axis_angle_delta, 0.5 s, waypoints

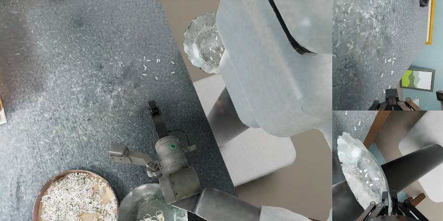R -49 -236 57, 54 54 -65, -45 -47 -76, 4. L 227 -75 74, -3 -86 -51, -2 -51 86, 0. Camera 264 132 942, -7 -20 -98, -94 35 0

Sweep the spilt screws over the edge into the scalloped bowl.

right position: -2.6 -0.8 -8.8; rotation: -0.23 0.93 -0.29 1.3; gripper: 0.0
left position: -0.4 -12.0 -2.6; rotation: 0.01 0.00 -1.00 9.1
